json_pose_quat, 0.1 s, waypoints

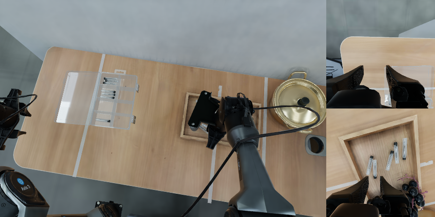R 327 -127 53, 2 0 -100, 97 -26 2, 26. L 224 446 106, 3 3 -100, 100 6 3, 49. Camera 165 8 750, 27 5 -96, 18 -98 0
{"right": {"position": [0.327, -0.127, 0.053], "rotation": [0.006, 0.792, 0.610, 0.007], "gripper": 0.026}, "left": {"position": [0.224, 0.446, 0.106], "rotation": [0.002, -0.686, -0.727, -0.022], "gripper": 0.049}}

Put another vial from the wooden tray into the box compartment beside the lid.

{"right": {"position": [0.324, -0.144, 0.044], "rotation": [0.003, 0.790, 0.613, 0.006], "gripper": 0.014}, "left": {"rotation": [-0.001, -0.686, -0.728, -0.023], "gripper": 0.050}}
